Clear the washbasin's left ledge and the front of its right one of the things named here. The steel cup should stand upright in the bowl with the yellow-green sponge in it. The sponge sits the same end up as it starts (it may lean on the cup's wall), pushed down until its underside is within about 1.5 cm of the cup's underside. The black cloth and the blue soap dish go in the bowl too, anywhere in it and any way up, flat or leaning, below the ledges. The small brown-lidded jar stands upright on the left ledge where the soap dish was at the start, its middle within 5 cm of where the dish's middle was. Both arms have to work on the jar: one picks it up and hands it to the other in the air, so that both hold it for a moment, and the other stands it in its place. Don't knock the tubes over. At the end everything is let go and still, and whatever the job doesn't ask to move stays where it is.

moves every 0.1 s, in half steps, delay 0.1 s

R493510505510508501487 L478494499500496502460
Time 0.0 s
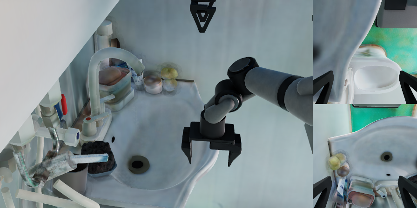C533 R532605512502600495488495401089e600523518 L532659429501600500599499486089e575572366

R484522515518516501487 L460488500503492504460
R471540521535524503493e482500472 L423476499505486507469
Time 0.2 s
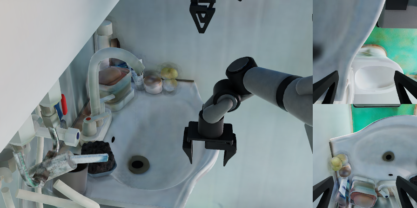C533 R531607514503600500482500402075e599523516 L527658429499600501599501489055e574572367

R461550526545532505500e473504470 L407472500505484505490
R464560530548542507500 L389468502505482507500e461504526
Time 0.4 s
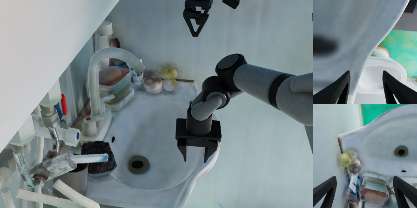C533 R526610517499599516470515406075e597523512 L517655428496600502600504496044e571573368

R468570533547546505500 L386466509507480509500e458506530
R468568531542552510500 L374460509508480513500
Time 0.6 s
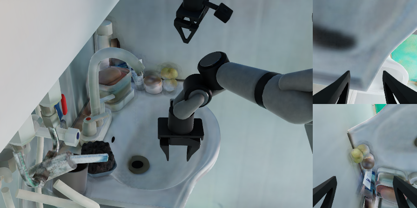C533 R522616520500595533454529416075e593524508 L506653428494600504600506504044e567574371

R470568531536556513500 L372460507508480511500
R491544520521534505500e470520513 L430482506505490503500e471514524
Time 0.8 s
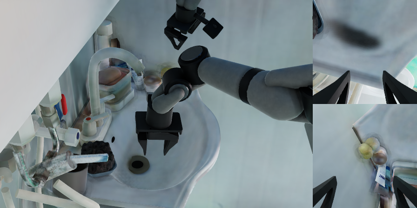C533 R518622523501590544436535431075e589526506 L492649427490599506599510512044e563575374

R490542518516534510500e470522519 L429486511503490508500
R481548523515550522500 L402486510505486509500
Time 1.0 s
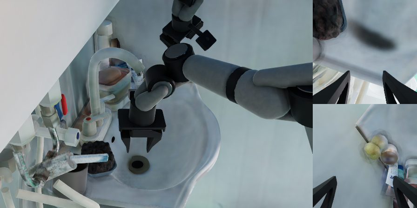C533 R517626525503587550429537440075e586528507 L486647428488599507598511515044e559577377

R480556529514562528500 L383488505506482511500
R485558518510560527500 L400500511505484507500
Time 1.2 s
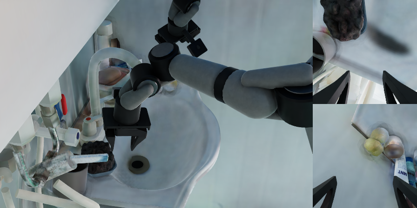C533 R515631528505585553414531459075e582531507 L473645427482598507596516523044e555580382

R483550525507560531500e460542530 L423506513505488505500
R483548525505558536500e462546542 L436506516505492505500
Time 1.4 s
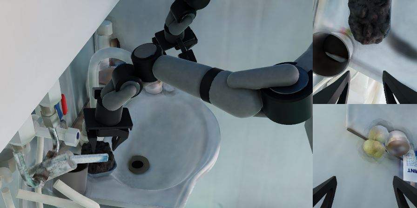C533 R513635531507583556404521481075e578535508 L464646427480598508594517529044e551582387

R489546520503552532500 L455504509503494504500
R495546521502546526500 L469506507502496502500
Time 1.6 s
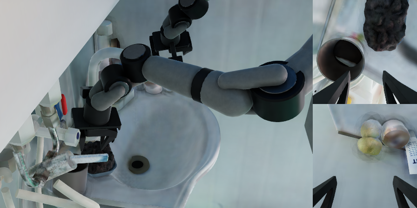C533 R512639533508583556400510499075e575539511 L459646427477597508593519532044e549584391

R488534514501536522500e472544530 L487502508
R486528504501530520500e478540530 L497500505
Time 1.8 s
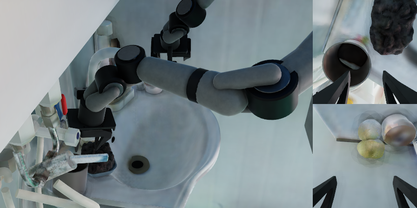C533 R511642534507583556401501512075e572543513 L457646428477597509593519532044e548584393

R495524507498522514500
R500520516499518508500
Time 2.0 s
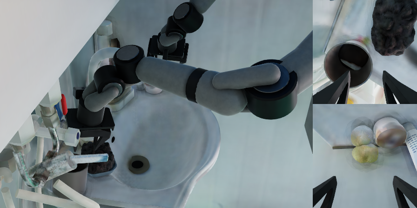C533 R509644533506583555402496517075e570545515 L457646428477597509593519532044e548584393

R500510514499512504500
R497504505499506504500
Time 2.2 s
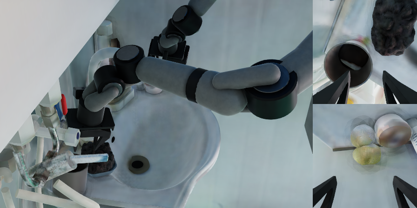C533 R510645536508583555403494523075e570547516 L457646428477597509593519532044e548584393

hold
hold
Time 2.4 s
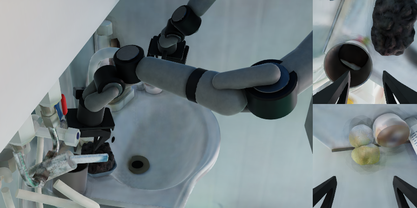C533 R510645535507583555403493523075e569547516 L457646428477597509593519532044e548584393

hold
hold
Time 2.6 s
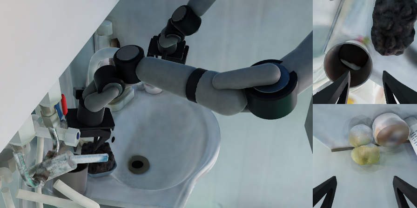C533 R510645535507583555403493523075e569547516 L457647428477597509593519532044e548584393

hold
hold
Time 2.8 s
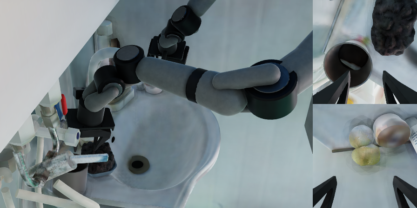C533 R510646536508583555403493524075e569547516 L457647428477597509593519532044e548584393

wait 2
R499514508500498500500 L505520495502500502500
R498530516 L511540490503500506500
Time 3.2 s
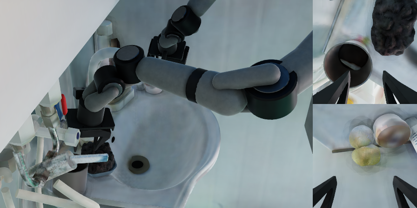C533 R509646536507584554403493524075e569548517 L457647429477597509593519532044e549586392

R502546526500496498500 L507558491503500506500
R503554532 L498562486
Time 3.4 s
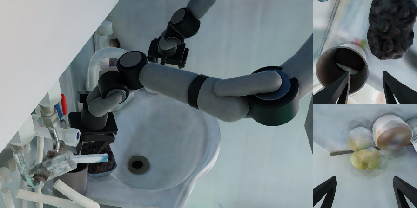C533 R509650537507584554403493524075e568551518 L459653428475596510593520531044e549589391

R505550532 L492542497
R507546533e494536531 L490528501
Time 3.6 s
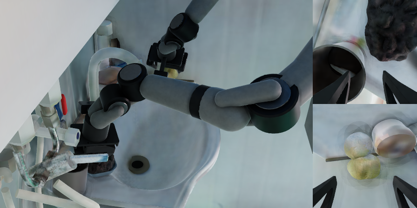C533 R509655540507584554403493523075e567554520 L459659427476597510592520533044e549591391

R506534525e498530529 L491508507
R507526517 L492498501
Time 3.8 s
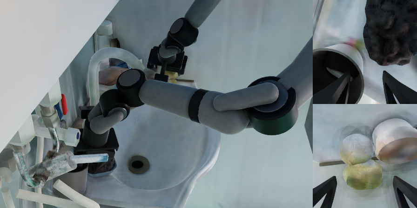C533 R509659544506584554403493522075e567557522 L458660428476596511593520532044e549592392

R505514507 L493496497
L493496497
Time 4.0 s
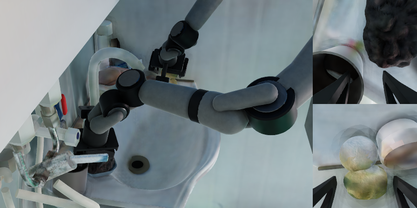C533 R511661544507584554403494523075e567558523 L458660428476596511593520532044e549592392

L495496497
L496496499
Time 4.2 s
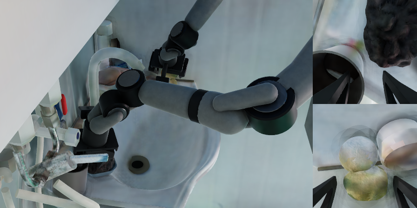C533 R510661544507584554403494523075e566558524 L458660428475596511593520532044e549592392

L496498499
hold
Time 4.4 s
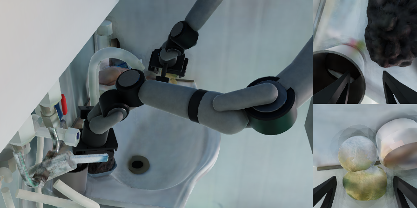C533 R510661544507584554403493522075e566558524 L458660428475596511592521532044e549592392

hold
hold
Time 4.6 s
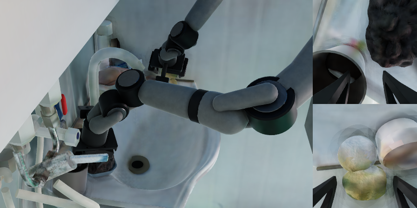C533 R510661545507584554403493522075e566558524 L457660428475596511592521532044e549592392

hold
R500500498500498500462 L500500500500500502460
R500500498500498500462 L500500500500500500460
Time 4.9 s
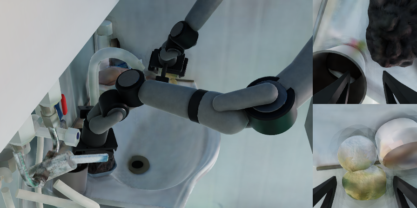C533 R510661545507584554403493522062e566558524 L457660428474596510592521532030e549592392

R502500500500500500476 L502502498500500500470
R502500500500500500490 L502500502500500500490
